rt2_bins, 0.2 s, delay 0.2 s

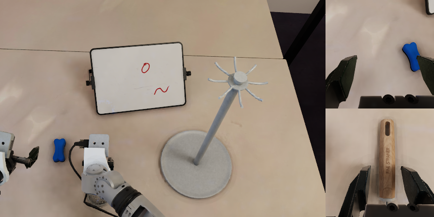R 370 88 27, 62 -1 -79, -1 -100 0, 42. L 379 288 93, 81 -19 -55, -22 -98 2, 81. Camera 10 22 917, 51 -11 -85, -3 -99 11

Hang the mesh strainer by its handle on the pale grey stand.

0 127 129 123 128 128 128 129 128 128 128 128 128 128 0
